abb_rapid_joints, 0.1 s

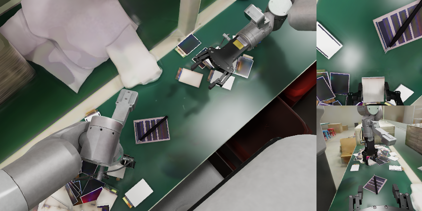R joints 58 70 -105 -75 85 -47 80, 304 -242 138, 0 100 -9, 100 0 0, 60. L joints -99 23 122 -111 -140 48 43, 290 62 47, 1 0 -100, -81 -59 -1, 43. Camera 138 54 844, 24 -20 -95, -65 -76 0
T_ROB_R: MoveAbsJ [57.7,70.0,-105.4,-75.0,84.6,-46.8,79.6], vmax, fine, tool0;
T_ROB_R: g_MoveTo 60.2;
T_ROB_L: MoveAbsJ [-98.9,23.1,121.8,-110.5,-140.5,47.5,43.3], vmax, fine, tool0;
T_ROB_L: g_MoveTo 43.1;

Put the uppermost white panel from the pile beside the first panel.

T_ROB_R: g_MoveTo 60.3;
T_ROB_L: MoveAbsJ [-97.6,19.2,120.7,-112.2,-136.7,49.3,42.2], vmax, fine, tool0;
T_ROB_L: g_MoveTo 39.5;
